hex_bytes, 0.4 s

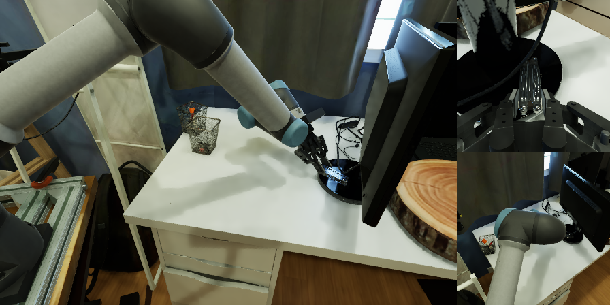R 297 439 588, 51 64 -58, -75 0 -66, 30. Camera 480, 0 56 83, 100 -1 0

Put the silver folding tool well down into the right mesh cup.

7908347027FC7FD7FFFFF
